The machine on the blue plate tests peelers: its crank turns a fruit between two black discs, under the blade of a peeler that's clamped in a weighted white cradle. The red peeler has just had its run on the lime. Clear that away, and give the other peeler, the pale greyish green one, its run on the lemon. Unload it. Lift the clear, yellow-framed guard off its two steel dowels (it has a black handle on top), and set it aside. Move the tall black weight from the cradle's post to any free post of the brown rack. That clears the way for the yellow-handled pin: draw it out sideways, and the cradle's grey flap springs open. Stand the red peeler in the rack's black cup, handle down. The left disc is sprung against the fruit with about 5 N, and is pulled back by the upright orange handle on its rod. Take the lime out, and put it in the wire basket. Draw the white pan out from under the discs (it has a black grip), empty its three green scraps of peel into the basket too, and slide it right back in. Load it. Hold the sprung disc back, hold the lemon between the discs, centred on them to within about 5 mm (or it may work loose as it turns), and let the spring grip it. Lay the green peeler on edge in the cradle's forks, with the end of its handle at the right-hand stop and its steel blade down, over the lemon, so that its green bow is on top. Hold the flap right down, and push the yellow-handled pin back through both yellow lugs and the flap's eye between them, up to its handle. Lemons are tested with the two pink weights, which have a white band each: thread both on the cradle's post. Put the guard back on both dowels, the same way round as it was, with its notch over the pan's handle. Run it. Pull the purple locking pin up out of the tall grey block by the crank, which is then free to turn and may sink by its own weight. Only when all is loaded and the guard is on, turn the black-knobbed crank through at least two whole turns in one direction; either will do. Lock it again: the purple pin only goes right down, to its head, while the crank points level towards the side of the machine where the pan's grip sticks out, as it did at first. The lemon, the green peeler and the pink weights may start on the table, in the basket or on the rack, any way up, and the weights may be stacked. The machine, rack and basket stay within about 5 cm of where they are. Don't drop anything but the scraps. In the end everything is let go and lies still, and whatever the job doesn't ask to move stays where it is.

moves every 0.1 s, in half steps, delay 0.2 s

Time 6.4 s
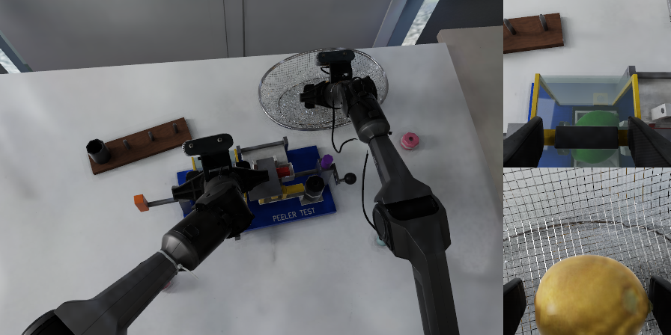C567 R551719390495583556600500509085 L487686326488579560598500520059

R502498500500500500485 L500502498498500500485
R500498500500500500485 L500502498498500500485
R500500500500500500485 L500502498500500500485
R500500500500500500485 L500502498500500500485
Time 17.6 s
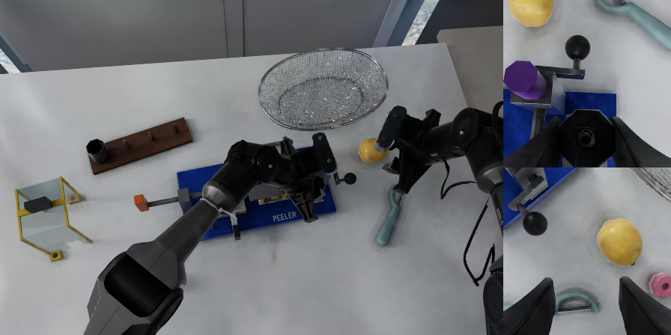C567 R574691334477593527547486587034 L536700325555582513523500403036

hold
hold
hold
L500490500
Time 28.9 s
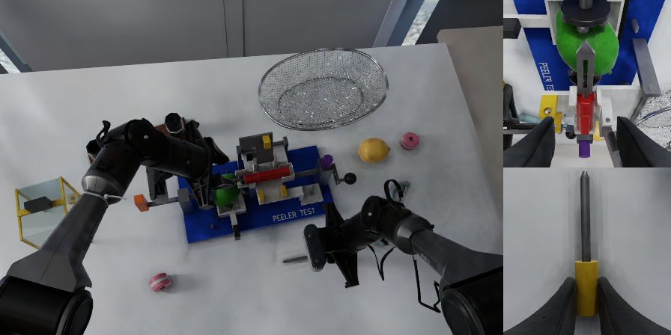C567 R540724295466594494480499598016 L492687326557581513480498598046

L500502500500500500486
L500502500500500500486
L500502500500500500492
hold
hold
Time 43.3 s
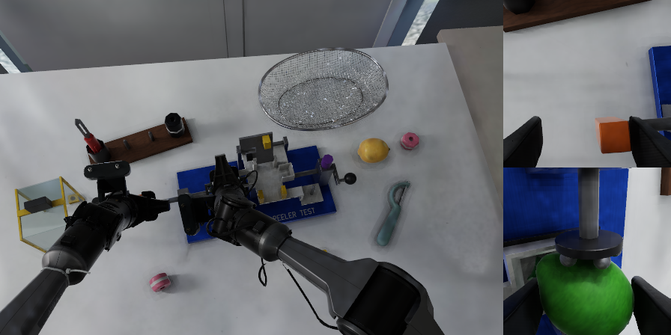C567 R492709327489584553482446582063 L443702317495589546599500510064

L463502484
L457500485
R488496497 L461498485
R474492494 L467496488498496504500
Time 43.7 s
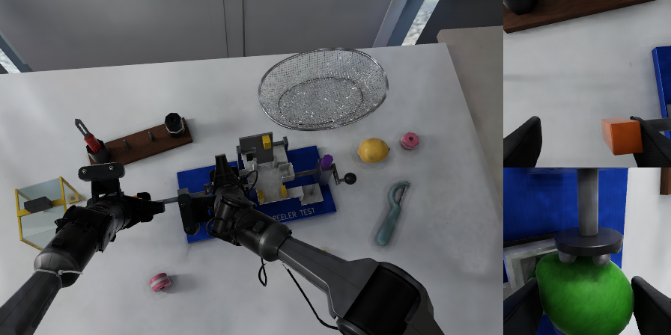C567 R491709327489584553483446582063 L441703316498588547600498508065

R483480479 L471498488498494504500
R498472462498498496500 L473498488498494502500
R505452446504498496500 L473498490498494502500
R510432441510500499500 L475498490
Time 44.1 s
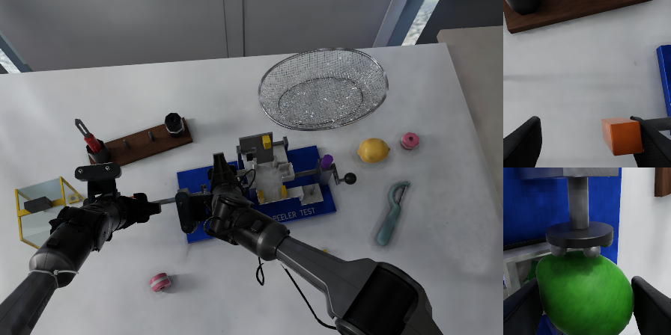C567 R490707326490584554483445582063 L440703316498589547600498508065

R513408449521504509500 L475496490
R523388459531508514500 L479498491
R532362506528524534500 L484498493
R535344546523536550500 L490498495
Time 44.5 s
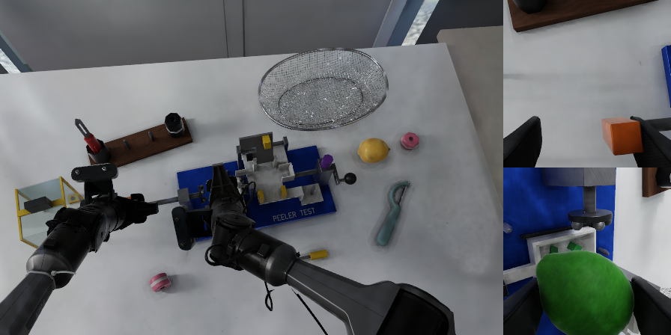C567 R492694317488578561487438577063 L438703316497589546600498510065

R547350575514548559500 L496498496
R558362588510552563500
R564384592506554563500
R566404592502556564500
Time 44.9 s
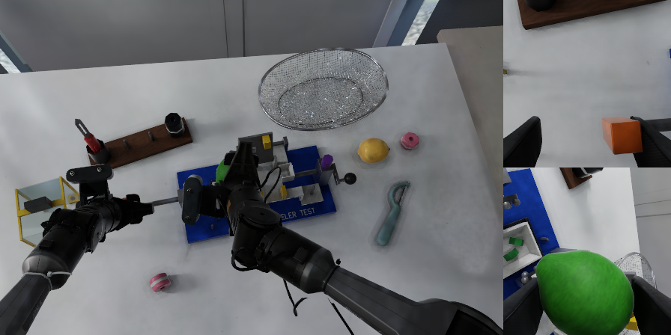C567 R499671327484567573524431569063 L437702315496589546599499511065

R568428599500556562500
R570446603498556562500
R571486611494556560500
R573518617490558557500
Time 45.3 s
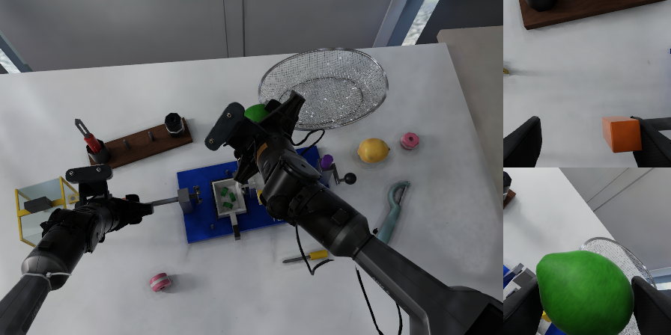C567 R511658343487560579567446552063 L437702315496589546599499511065

R569554617487556553500
R567576615485554551500
R559598606483548545500
R556608600483546541500
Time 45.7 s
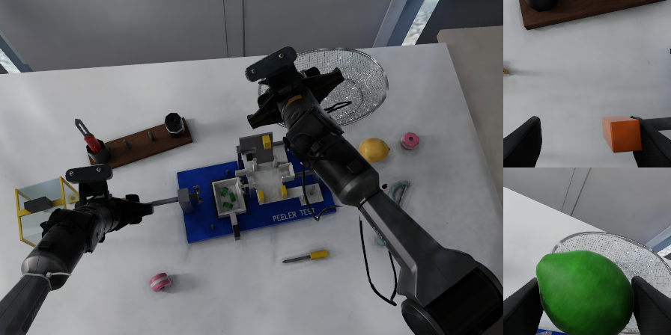C567 R524665362497564577593473526063 L437702315496589546599499511065

R546618589486540535500
R541624583486536531500
R530616566490526523500
R519606553493516516500
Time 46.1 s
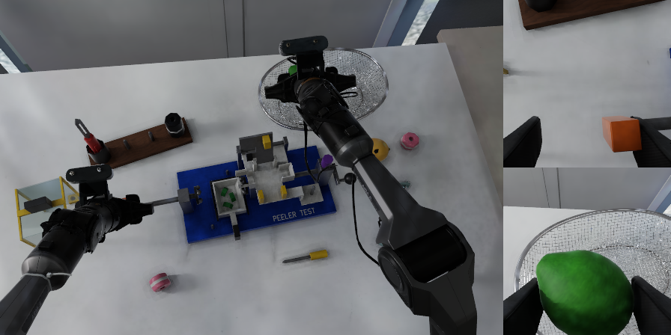C567 R533686377503571570600493502063 L437702315496589546599499510065

R506586538497508510500
R496570532502502506500
R490556527506498504500
R490548527508496503500
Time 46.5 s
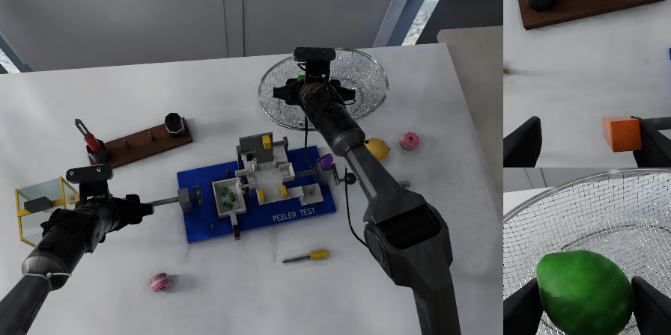C567 R537704382506576565600499493063 L437702315496589546599499510065

R494544524506496500500
R499544518502496498500
R499524512
R497506510
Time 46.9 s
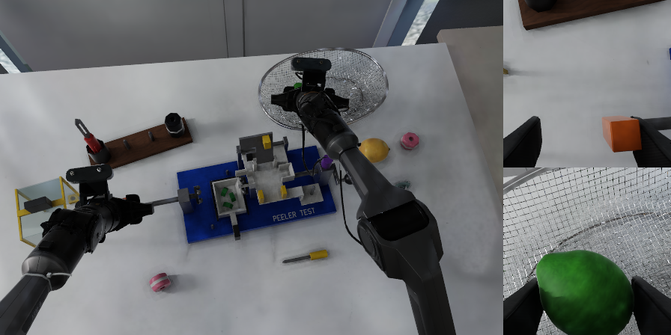C567 R536714384504576565600500493063 L437702315496589546599499510065

R495490510506496498500
R495490510506496498500
R497492508
R495492508
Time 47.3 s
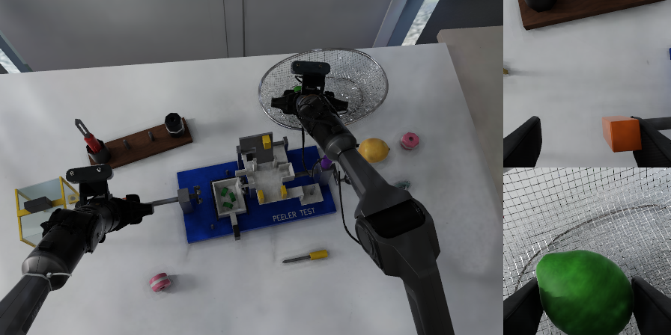C567 R537716385505576565600500493063 L437702315496589546599499510065

R498494506
R498498502
R498498502
hold
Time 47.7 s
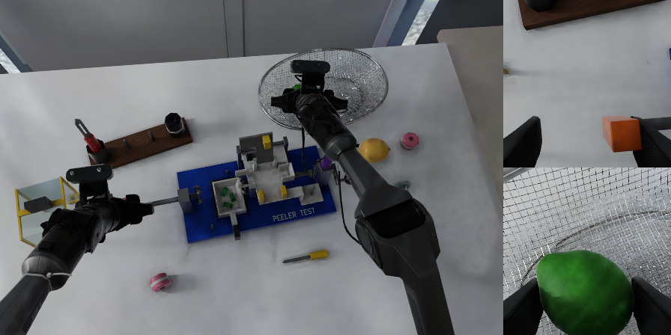C567 R536715386504575566600500494063 L437702315496589546599499510065

hold
hold
R500500500500500500514
R500500500500500500514
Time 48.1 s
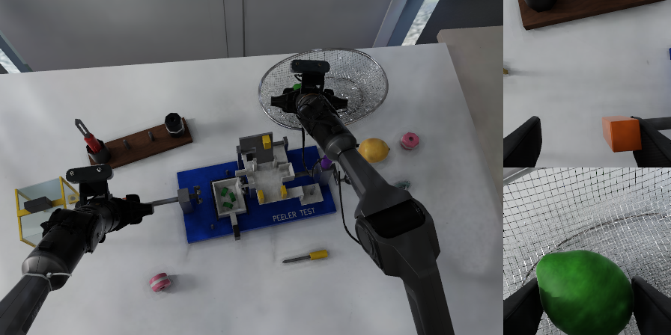C567 R536715386504574567600500494063 L437702315496589546599499510065

R500500500500502500509
hold
hold
R500504496
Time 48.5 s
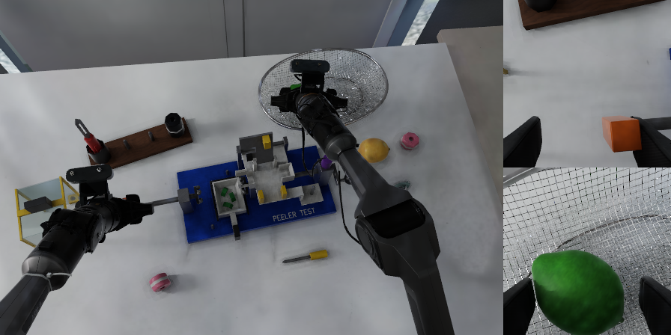C567 R536714386504574567600500494076 L437702315496589546599499510065

R501488486496500500500
R500470474494500500500
R500442466494500498500
R496420462
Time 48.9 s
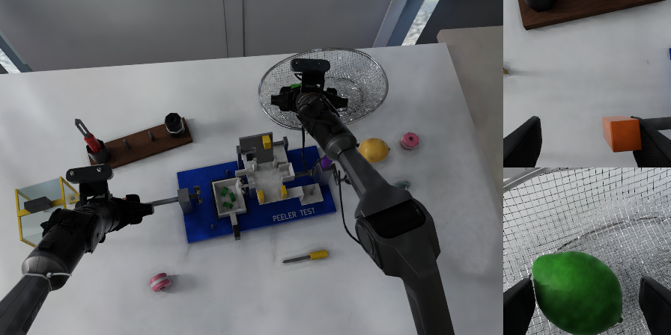C567 R537713385504574567600500494076 L437702315496589546599499510065

R502406436
R510402412
R517404385494502502500
R522406371494502502500
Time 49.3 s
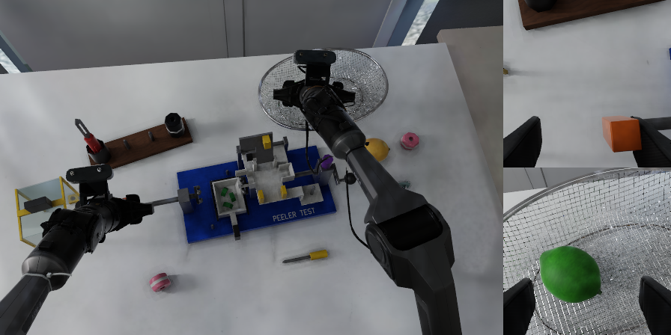C567 R537697378505574567600499494076 L437702315496589546599499510065

R513420357496502504500
R504434348
R484460343498496504500
R462478339500492506500
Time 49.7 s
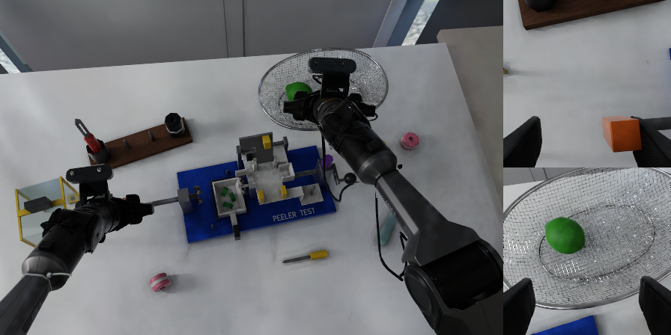C567 R541681356504575566600501493076 L437702315496589546599499510065

R442510344498488506500
R425530353496484506500
R412554368492480501500
R406570378490480499500
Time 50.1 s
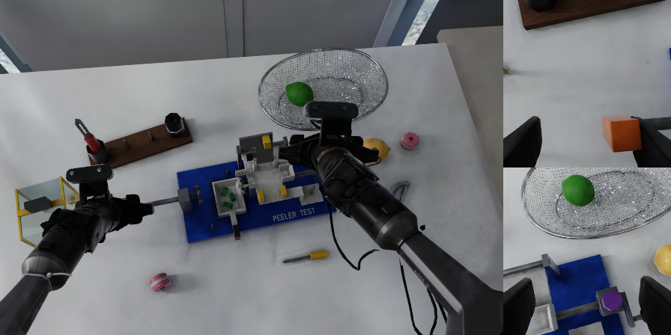C567 R532679331499576565600503499076 L437702315496589546599499510065

R401582391490480497500
R396588401490480497500
R393588417492482497500
R393588427492482497500
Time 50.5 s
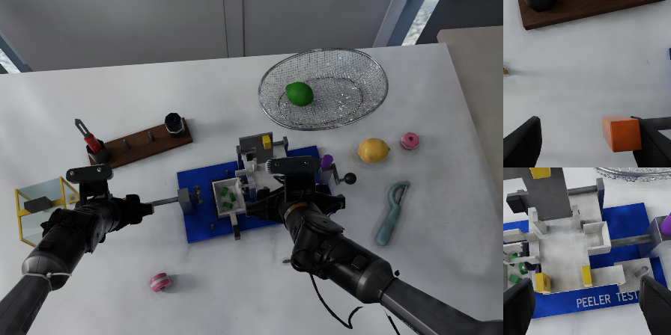C567 R516689312491578561599503510076 L437702315496589546599499510065

R414578442494488496500
R431566455496490496500
R454552469496494496500
R473544476496496496500
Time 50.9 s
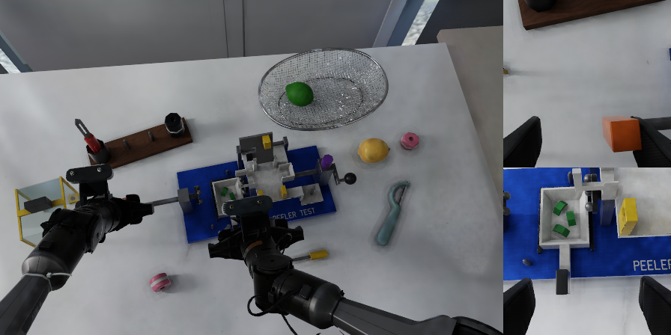C567 R500702301488581558598501519076 L437702315496589546599499510065

R487530485
R495516492
R498508496
R500506496
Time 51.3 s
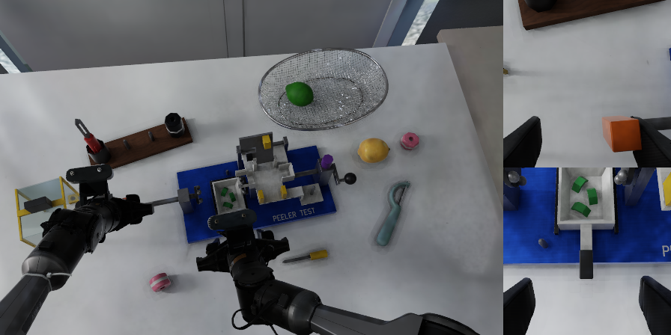C567 R497707299488582556598500521076 L437702315496589546599499510065

R500506498
R500506498
R502506498
hold
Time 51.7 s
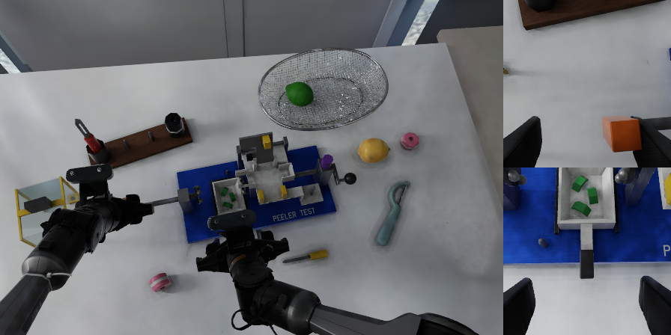C567 R497708299488582556598500521076 L437702315496589546599499510065

hold
hold
R495510512500500500460
R488520525502502502460
R484530531502500502470
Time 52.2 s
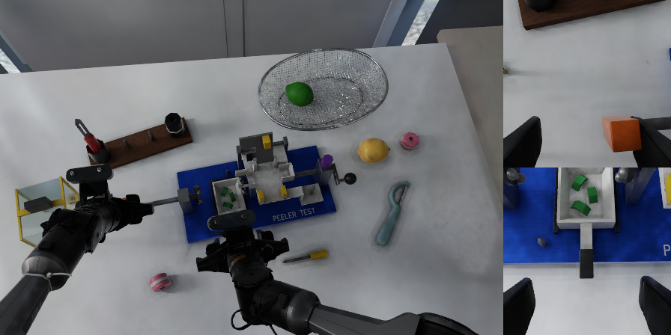C567 R497708299488582556598500521062 L437702315496589546599499510065

R488534537502502502490
R498534532
R504534526500502498500
R505520518
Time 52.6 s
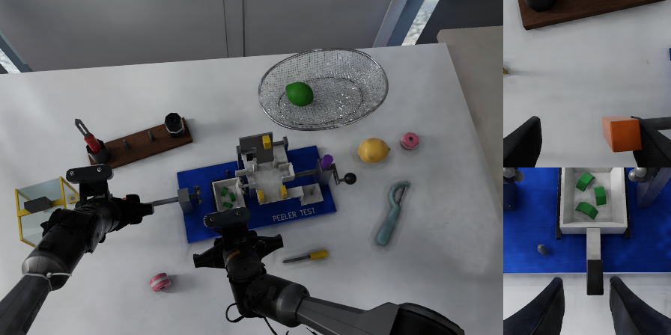C567 R495715303488582556598500521033 L437702315496589546599499510065

R505508512
R501498510
R501494508
R501494508
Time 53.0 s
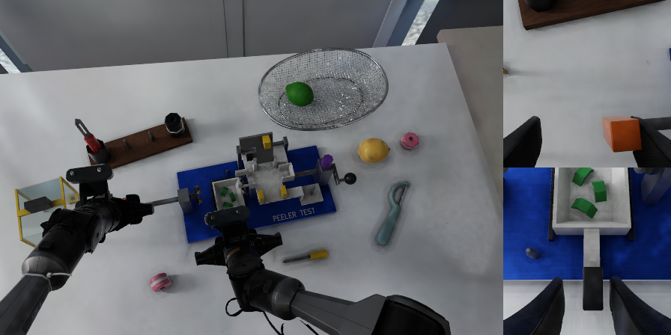C567 R495718304488582556598499522033 L437702315496589546599499510065

R503496508
R502496506
R502496504
hold
hold
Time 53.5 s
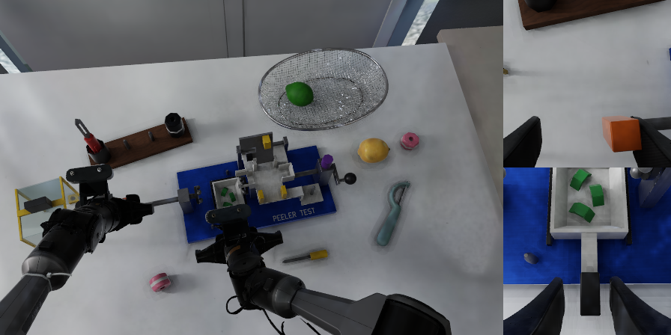C567 R495718305488582556598499521033 L437702315496589546599499510065

hold
R498498500500500500467
R498498500500500500467
R500500500500500500482
R498500498498500500489
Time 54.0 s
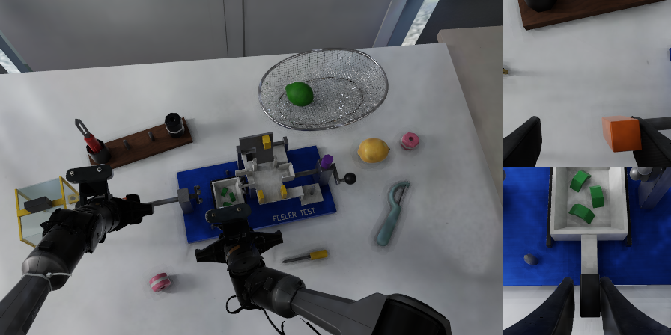C567 R496717305489582556598499521012 L437702315496589546599499510065

R498500498498500502489
R498500498500500500489
R505504484
R512506473498500498490
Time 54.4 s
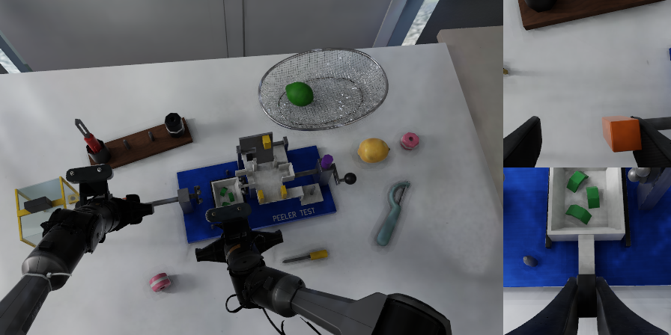C567 R495717305488582556598500521012 L437702315496589546599499510065

R515508453
R518506441
R520506433
R520506431
